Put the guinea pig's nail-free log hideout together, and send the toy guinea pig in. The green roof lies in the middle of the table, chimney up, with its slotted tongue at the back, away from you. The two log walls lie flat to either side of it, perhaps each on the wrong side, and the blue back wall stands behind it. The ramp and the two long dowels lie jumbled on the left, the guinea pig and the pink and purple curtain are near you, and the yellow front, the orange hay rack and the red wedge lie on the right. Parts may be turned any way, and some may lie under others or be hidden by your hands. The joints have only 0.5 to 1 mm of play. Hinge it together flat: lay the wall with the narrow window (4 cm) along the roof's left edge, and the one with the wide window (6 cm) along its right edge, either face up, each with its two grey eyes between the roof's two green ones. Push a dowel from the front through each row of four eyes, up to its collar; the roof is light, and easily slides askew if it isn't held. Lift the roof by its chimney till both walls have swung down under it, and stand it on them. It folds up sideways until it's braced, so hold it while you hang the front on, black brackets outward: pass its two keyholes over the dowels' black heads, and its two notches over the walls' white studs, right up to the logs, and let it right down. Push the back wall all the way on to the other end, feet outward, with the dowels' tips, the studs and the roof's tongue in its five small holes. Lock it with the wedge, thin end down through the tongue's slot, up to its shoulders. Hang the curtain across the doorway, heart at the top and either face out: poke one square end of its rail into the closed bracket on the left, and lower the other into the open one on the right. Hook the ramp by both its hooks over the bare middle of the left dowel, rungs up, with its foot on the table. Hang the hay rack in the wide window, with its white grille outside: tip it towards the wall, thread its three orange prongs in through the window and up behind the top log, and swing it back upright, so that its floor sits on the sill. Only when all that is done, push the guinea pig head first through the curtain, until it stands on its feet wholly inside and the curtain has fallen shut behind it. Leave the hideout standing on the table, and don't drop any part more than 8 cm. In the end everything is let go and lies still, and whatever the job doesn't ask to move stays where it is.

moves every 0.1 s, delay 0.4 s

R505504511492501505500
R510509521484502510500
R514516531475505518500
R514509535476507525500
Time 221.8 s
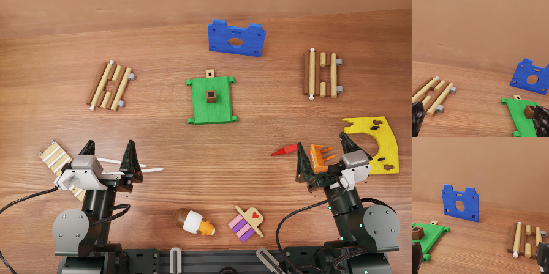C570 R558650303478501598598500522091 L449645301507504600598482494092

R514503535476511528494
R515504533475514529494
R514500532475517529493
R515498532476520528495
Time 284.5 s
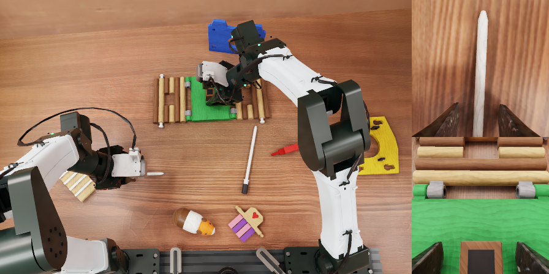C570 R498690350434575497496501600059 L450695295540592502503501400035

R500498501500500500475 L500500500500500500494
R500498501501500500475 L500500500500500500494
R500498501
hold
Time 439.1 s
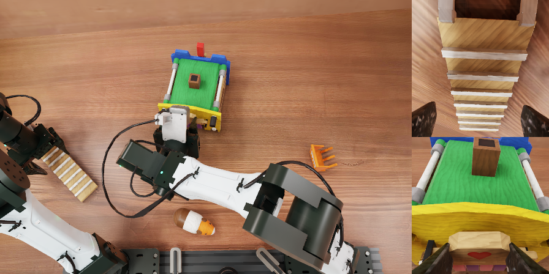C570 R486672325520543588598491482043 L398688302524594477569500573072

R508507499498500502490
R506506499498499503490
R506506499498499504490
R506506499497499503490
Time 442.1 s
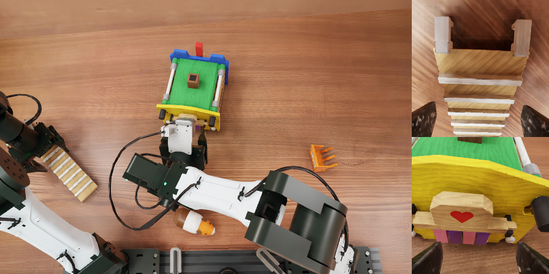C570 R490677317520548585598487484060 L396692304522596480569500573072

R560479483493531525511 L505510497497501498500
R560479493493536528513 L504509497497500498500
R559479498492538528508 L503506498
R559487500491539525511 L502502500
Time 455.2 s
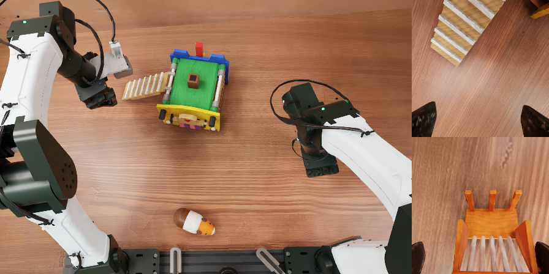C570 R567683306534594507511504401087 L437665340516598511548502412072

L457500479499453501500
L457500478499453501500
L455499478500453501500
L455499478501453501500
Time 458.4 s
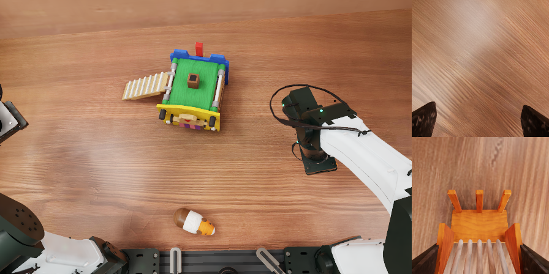C570 R568685303534594504511500401057 L382661313484597519576500565072

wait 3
R498488504501499500490
R495476507501497501490
R485470517499486502490
R475468527497475504490
R469475528493465505490
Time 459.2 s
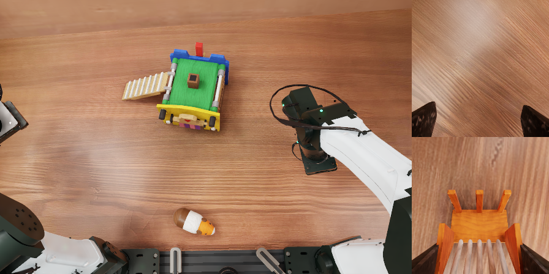C570 R568685303534594503511500401057 L382661313484597519576500565072

R468482525490459506490
R469486522489456506490
R470487521489454506490
R471488520490453506490
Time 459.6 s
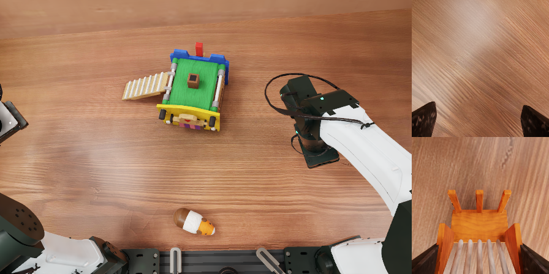C570 R565678307533594503524495403057 L382661313484597519576500565072

R471489519490453506490
R472490519491452506490
R472491519491452506490
R472491519492451506490
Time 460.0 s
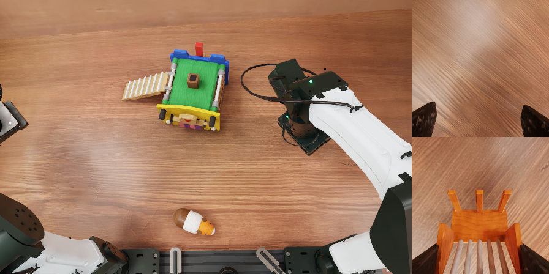C570 R557675314527596504561486422057 L382661313484597519576500565072

R471491519493451506490
R471492518494450506490
R471493518494450506490
R471493518494450506490
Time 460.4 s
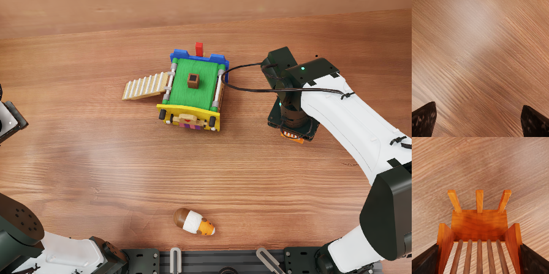C570 R551674319521598504589482458057 L382661313484597519576500565072

R470493519495451507490
R469494519496450507490
R469494518497450507490
R468495518497450507490
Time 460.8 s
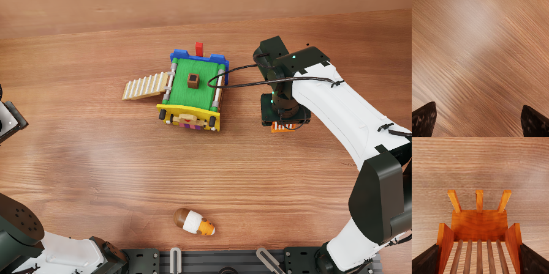C570 R545674325516599504599484504057 L382661313484597519576500565072

R467495519498450507490
R464497521499450508490
R463497521499450508490
R462497521500453508490
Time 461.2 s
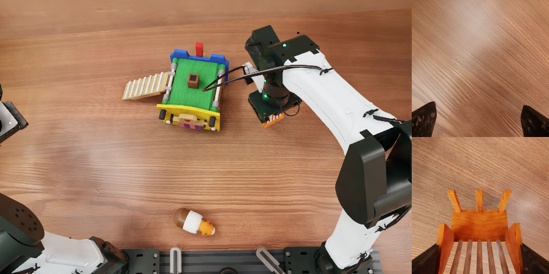C570 R539675330510599504589489544057 L382661313484597519576500565072

R462497521501457508490
R464500516501464509490
R466502510500471510490
R470497505501481512490
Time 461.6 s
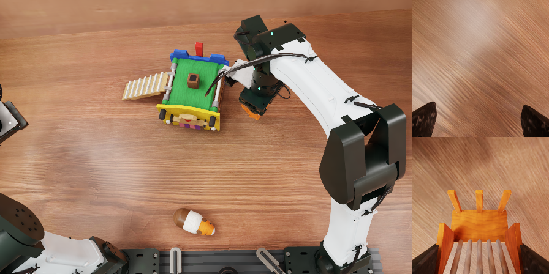C570 R531676338504600504555495583057 L382661313484597519576500565072

R471491504502489515490
R476488504502494513490
R482488501501496510490
R486489500501497507490
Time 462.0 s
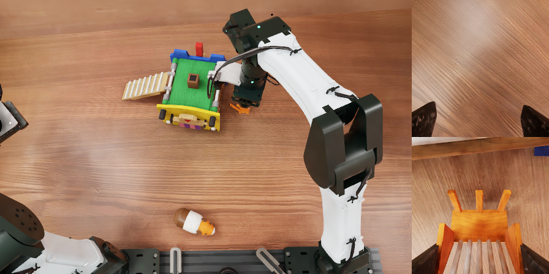C570 R524679343499600503528498596057 L382661313484597519576500565072

R488489501502498506490
R489489502502498505490
R489489501502498505490
R490489501502498504490
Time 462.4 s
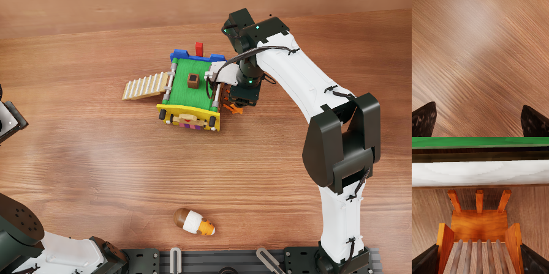C570 R520679343491600502520500598057 L382661313484597519576500565072

R492490502502499503490
R494492502502499502490
R498494501
R500496500
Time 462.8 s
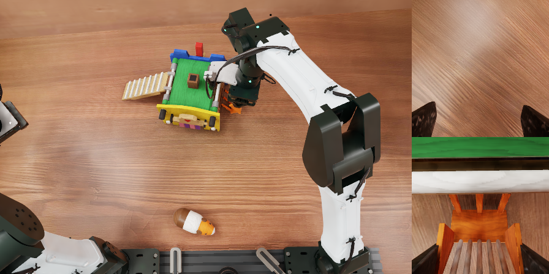C570 R519679343488599502519501598057 L382661313484597519576500565072

R501497500
R501497500
R501497500
R501497500
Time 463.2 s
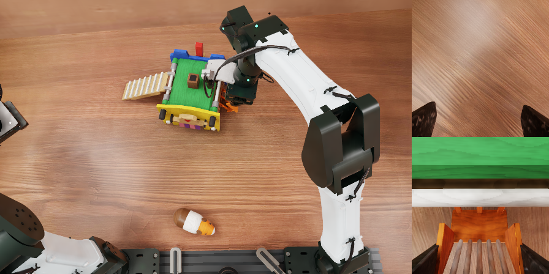C570 R517678344486599503518500598057 L382661313484597519576500565072

R500497500
R501497500
hold
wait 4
R500500500500500501490
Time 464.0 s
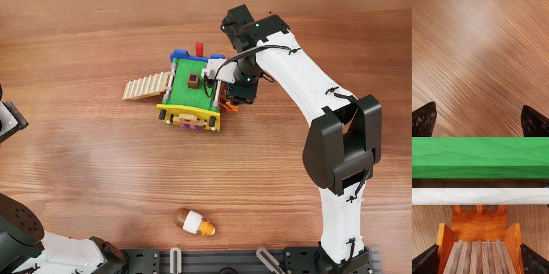C570 R517677344486599503518499598057 L382661313484597519576500565072

hold
R498498500500500503490
R496497500500500505490
R495496500500500506490
R496497499500500507490
R497499498499500506490
R498501496498500505490
R498502497498500505490
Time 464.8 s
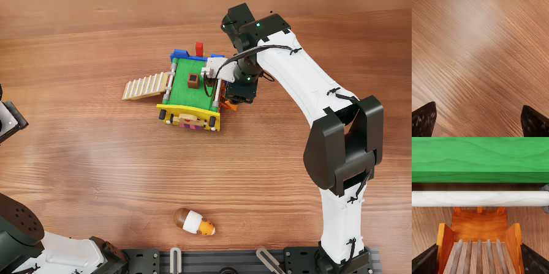C570 R516676344484599504518499598057 L382661313484597519576500565072

R498503497498501504490
R500505496497501503490
R502506496497501502490
R503506496497501501490
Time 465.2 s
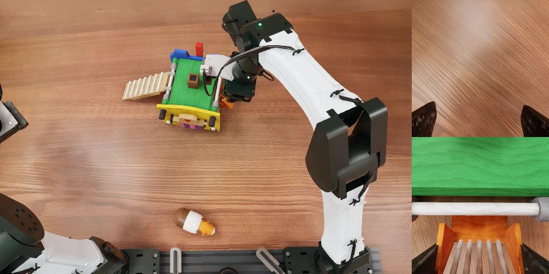C570 R514673345478597506517498599057 L382661313484597519576500565072

R503506497
R503506497
R503506497
R503505498
